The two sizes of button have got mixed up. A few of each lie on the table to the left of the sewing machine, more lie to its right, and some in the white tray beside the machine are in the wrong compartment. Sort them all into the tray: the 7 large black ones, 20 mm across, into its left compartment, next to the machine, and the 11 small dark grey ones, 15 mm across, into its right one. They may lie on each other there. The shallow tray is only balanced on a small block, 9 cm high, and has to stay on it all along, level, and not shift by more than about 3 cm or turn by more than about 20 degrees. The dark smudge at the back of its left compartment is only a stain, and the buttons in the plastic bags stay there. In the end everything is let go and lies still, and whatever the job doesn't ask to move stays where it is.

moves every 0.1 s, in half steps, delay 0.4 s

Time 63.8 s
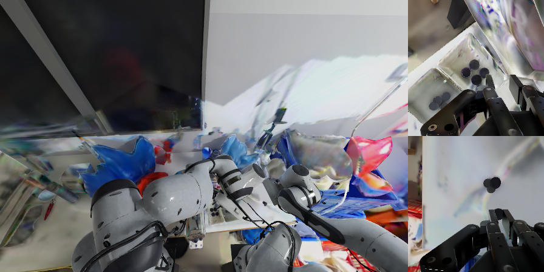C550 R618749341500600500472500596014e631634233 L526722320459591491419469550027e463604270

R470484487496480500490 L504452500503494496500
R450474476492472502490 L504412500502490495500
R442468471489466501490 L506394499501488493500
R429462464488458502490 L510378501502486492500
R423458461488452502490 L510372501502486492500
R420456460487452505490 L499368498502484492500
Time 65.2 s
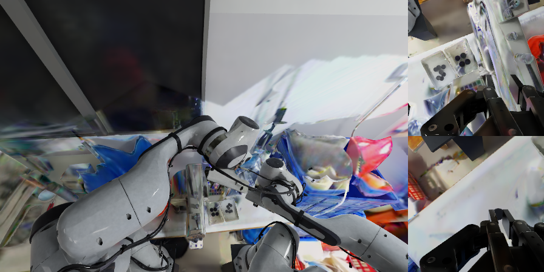C550 R578732325500598482409507541014e638640237 L514666321482597484403485520027e439604253

R408530479500470504490 L371514499495482491500
R443542489499482503490e488468580 L374530497499484494500
R467548494501490502490e486478561 L375542495502484495500e451546442
R490536499 L383562492503486498500e456552438
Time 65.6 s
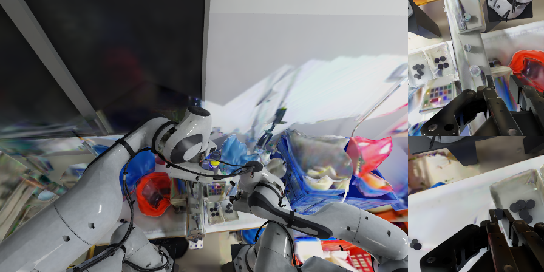C550 R554733318500598483400501508014e642640253 L487665321492597478400493507027e424610240

R499522498 L389574494506486499500
R501508502500500500514 L401590492508488502500
R500504500500500500508 L408596488511488503500
R500504500500500500509e506508506 L414602486513488502500
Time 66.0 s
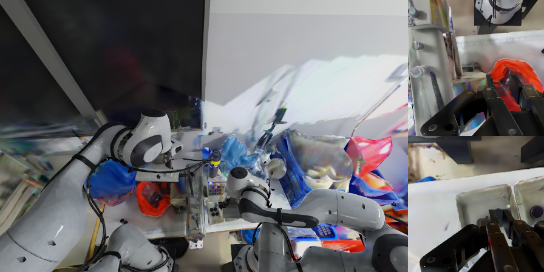C550 R545741316500598483400500498014e641636266 L461673321499597477400498494027e416619228

Re508510507 L415604488513490502500
R499490498 L415606488513490502500
R500476500 L415606488512490505500
R502448499 L415604488513488502500
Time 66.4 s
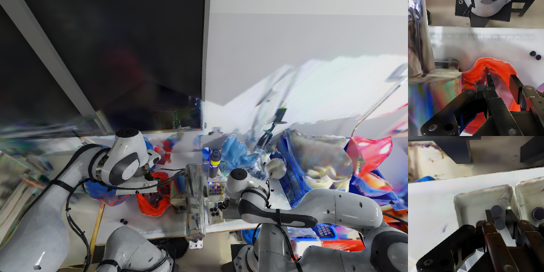C550 R546741316500599483400500498022e641636267 L441692318500599483401497484027e414630214

R503428496 L415604488513488502500
R503418496 L416604490513490502500e531528466
R503424496 L416606490511490503500e523514480
R501458497e509516504 L417606492513490502500
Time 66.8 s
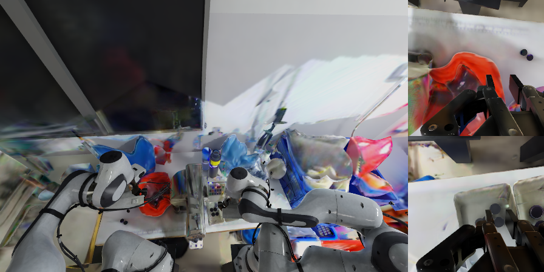C550 R545737316500599483400500498022e643639266 L424713316499600491403497475027e418639203

R501486497e508514509 L413604489513490502500
R498506497 L425594489510490501500
L435582491508492502500
L450560501505496502500e459496521
